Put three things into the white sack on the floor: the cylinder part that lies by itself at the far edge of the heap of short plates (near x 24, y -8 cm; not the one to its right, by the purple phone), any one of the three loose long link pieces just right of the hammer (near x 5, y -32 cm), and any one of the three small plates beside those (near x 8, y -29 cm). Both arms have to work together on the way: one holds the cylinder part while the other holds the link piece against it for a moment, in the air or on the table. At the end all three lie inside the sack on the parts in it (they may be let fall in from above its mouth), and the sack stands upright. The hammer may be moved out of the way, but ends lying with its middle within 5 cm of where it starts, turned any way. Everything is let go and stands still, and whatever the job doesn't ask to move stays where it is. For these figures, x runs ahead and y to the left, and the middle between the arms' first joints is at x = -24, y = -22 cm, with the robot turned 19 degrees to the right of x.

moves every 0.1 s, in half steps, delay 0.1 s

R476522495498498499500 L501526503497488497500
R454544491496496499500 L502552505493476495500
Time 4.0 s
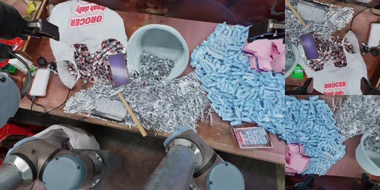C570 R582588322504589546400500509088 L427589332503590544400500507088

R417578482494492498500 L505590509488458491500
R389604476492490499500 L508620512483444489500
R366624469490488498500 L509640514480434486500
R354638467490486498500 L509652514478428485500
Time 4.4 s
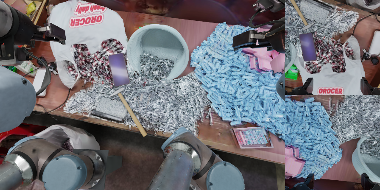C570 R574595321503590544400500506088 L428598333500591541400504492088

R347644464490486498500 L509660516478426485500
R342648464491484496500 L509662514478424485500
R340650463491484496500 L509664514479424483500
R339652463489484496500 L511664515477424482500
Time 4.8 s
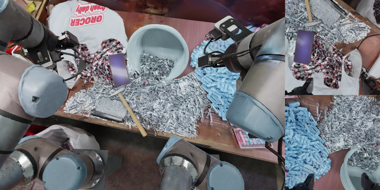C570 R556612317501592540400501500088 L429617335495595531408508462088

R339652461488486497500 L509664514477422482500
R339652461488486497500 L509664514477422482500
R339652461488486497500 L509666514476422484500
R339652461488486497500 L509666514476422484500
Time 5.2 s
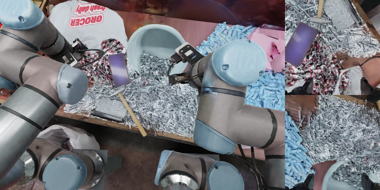C570 R537630313500593536400502494088 L430637337494598520425509434088

R339652461489484496500 L509666514476422484500
R339652461489484496500 L509664514476422484500
R339652461491484496500 L510656513478428485500
R340652459490484498500 L510646513480432486500
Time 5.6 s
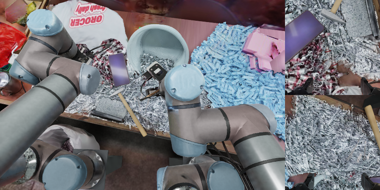C570 R517648309499595531401503487088 L432656339496600508451505413088

R352642461490486498500 L507608509485450490500
R364630464490488498500 L504572506490466492500
R401596472493492497500 L501540503495480496500
R434564481496494499500 L500520500499490497500
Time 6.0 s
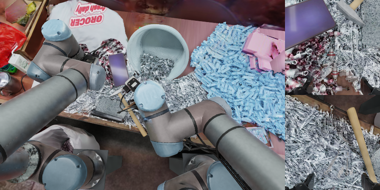C570 R499665305498596527402503481088 L433670340500600501472501404088

R463536490 L500510500
R480516496 L500504500
R490506498
R496502500
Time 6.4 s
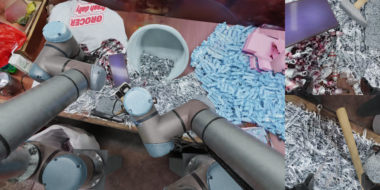C570 R493671303498597526402503479088 L433672340500600501475501403088

hold
hold
hold
R499506502498500499460 L500512500500498500460
R499512504498500499460 L500524500500498500460
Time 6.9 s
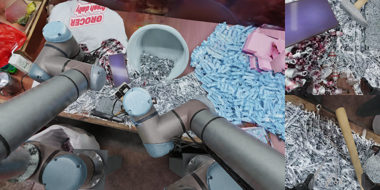C570 R493672303498597526402503479088 L433672340500600501475501403088

R498518506498500499460 L500534500500496500460
R497522507 L500540500
R497524507498500499460 L500542500500494500461
R497524507498500499460 L500544500500494500475
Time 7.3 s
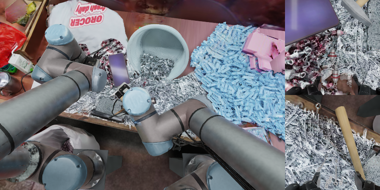C570 R493673304498597525402504479060 L433676340500600501476501403054

R499526508498500499462 L500542500500494500487
R499526508498500499467 L500540500498496499487
R499532508498500499470 L500536500
R499536508498500499480 L500530500
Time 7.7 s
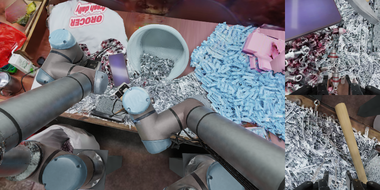C570 R492676304498597525402504479035 L433680340500600501478501402034

R499536508498500499493 L500528500
R502536507 L500526500
R502532507 L500518500500500500466
R502530505 L500512500500500500466
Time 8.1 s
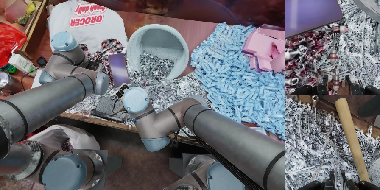C570 R492680306499597524402504479015 L433684340501600500479500402034

R500524504 L500506500500500500466
R501520503
R499514502 L500502500500500500479
R500508500 L500502500499500502479
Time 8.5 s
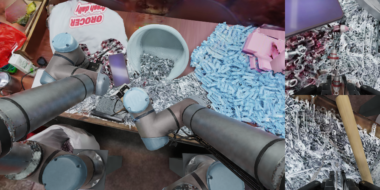C570 R492683306499597524402504479015 L433685340501600500479500402021

R500504500 L500502500499500502479
hold
hold
hold
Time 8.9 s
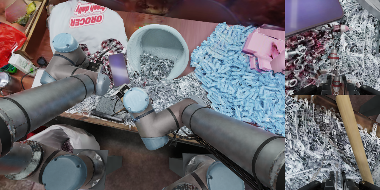C570 R492684307499597524402504479015 L433685340500600500479500402021

R501502498500500500486
R501502498500500500485
R501502498500500500485
hold
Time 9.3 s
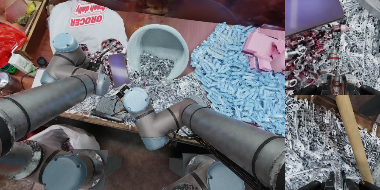C570 R492684306499597524402504479012 L433685340500600500479500402021

R502502501500500500492
R502500501500500500493
R502500501500500500493
R502500501500500500493
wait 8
R502484494 L500488500
R501468492 L500478500
R502442484 L500458500
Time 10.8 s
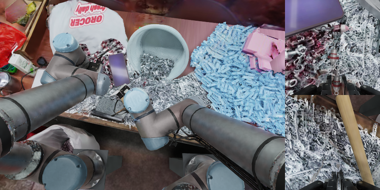C570 R492684306499597524402504479008 L433685340500600500479500402021

R501418481 L501440503
R500428485 L501426503
R500446489 L501416503
R498466493 L501432503
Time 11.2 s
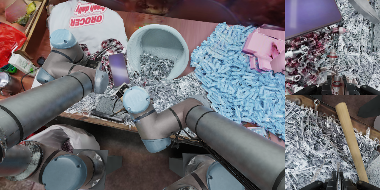C570 R493676304499597524402504479007 L432680340500600500479500402021

R499480497 L501452503
R498490499 L501470503
L501484503
L501490503
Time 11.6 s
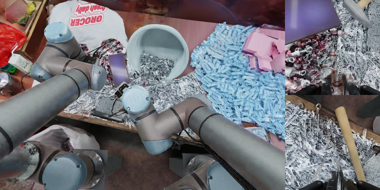C570 R493673303499597524402504479007 L432673340500600500479500402021

L501492503
R499504502 L501494503
R499504502 L501494503
R499504502 L501496503
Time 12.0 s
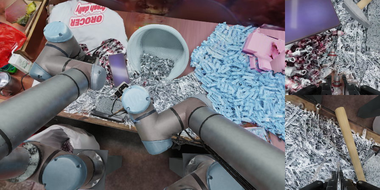C570 R493673303499597524402504479007 L432673340500600500479500402021

L501496503
L501496503
L501496503
L501496503
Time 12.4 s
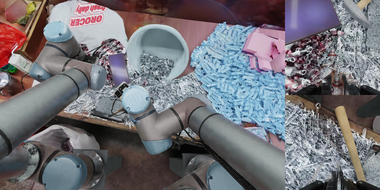C570 R492673304499597524402504479007 L432673340500600500479500402021

L501496503
L501496503
hold
hold
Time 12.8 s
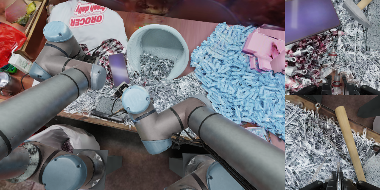C570 R492673304499597524402504479007 L432672340500600500479500402021

hold
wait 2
R476482508503490503493 L479488481497500490490
R450466513506480507493 L460476465497502481490
R407444524512464513493 L437462447495502470490
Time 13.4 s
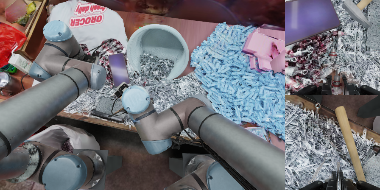C570 R492673304498597524402504478007 L432672340501600500479500402021

R372426531516450519493 L420452434493504463490
R351424536521436523493 L411446425490504460490
R342428537524426527493 L408442421491504458490
R338434535525418529493 L408438423491504456490
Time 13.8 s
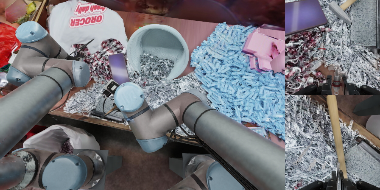C570 R479665307487595528408499461007 L423667333514599496477500403021

R338442535527414530493 L408438423491504456490
R336446535529412531493 L430452443494502466490
R336450535531410531493 L451466460496502477490
R338452535530412533493 L472480478497500486490
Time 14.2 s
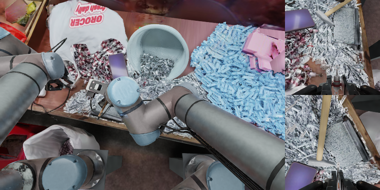C570 R459658311465589530428495431007 L413660324531595492475500403021

R341454534528412532493 L487490489498500493490
R359468531526424527493 L493494495
R380480528523434524493 L497498497
R401502523517452517493
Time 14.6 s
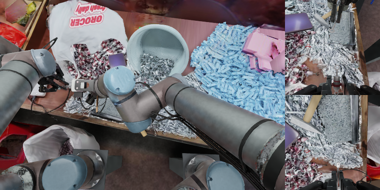C570 R440653315445580523457496410007 L411658322535593492475501403021

R415522520512466513493
R440524515507478509493
R460520510504488506493
R476512506503494503493
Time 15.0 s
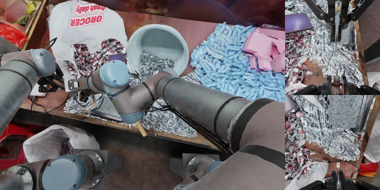C570 R430655317437575518473499404007 L411658322535593491475500403021

R488506504
R493502502
R497500501
hold
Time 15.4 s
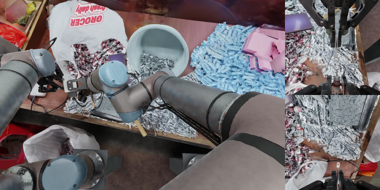C570 R428656318436574517474500403007 L410658322535593492475500403021

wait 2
R493506502
R489512502
R485514500
R485516500
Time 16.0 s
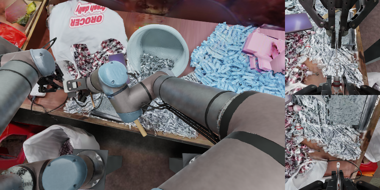C570 R427656318435574517475500403007 L410658322535593491475500403021

R487514501
R491512501
R493510502
R495510502
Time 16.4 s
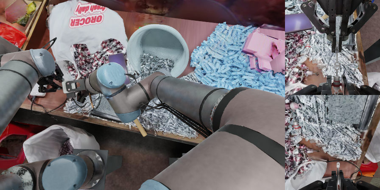C570 R426658318435574517475500403007 L410658322535593491475500403021

R495508502
R497506501
R497506501
R498506499
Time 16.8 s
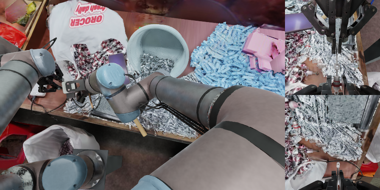C570 R425659318435574517475500403007 L410658322535593491475500403021

R498506499
R500506500
R500504500
hold
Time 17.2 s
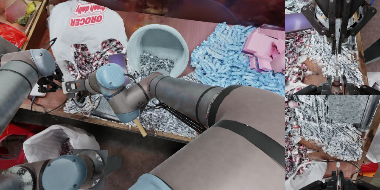C570 R425659318435574517475501403007 L410658322535593491475500403021

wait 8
L480500503
L455502504
L431504484503502503490
L411508463503506508490
L397514417507512516490
L389518377507516520490
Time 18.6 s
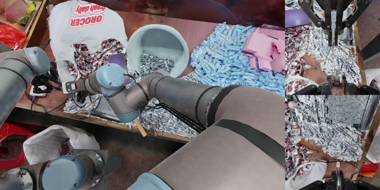C570 R425659318435574517475500403007 L404658320534594492474501403021

L383522343509518525490
L379524322511520528490
L379532311512522530490
L378538306511522532490
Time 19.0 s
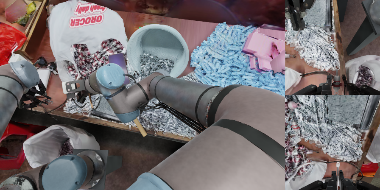C570 R425659318435574517475500403007 L390660304525597494467502406021

L384558308511524532490
L387578312511524532490
L400610328509520527490
L410634340506516522490
